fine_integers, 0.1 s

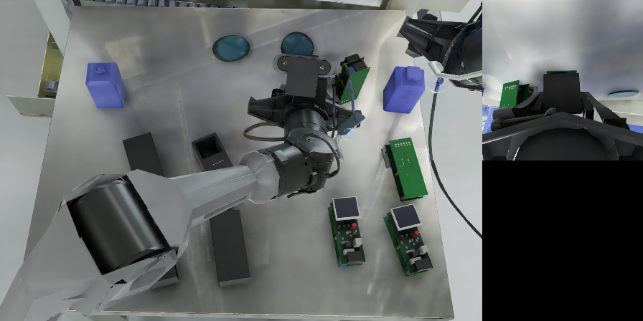R 356 -234 212, 53 -6 -85, 38 91 17, 65. L 417 -85 34, 79 -9 -60, 11 99 1, 40. Camera -4 20 712, 41 -1 -91, 1 -100 2
35645,-23351,21167,5746,25162,775,6514,41715,-8534,3405,1312,22144,-556,4041

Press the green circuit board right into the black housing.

35643,-23376,21147,5747,25163,776,6554,41690,-7990,2776,1590,21927,254,0
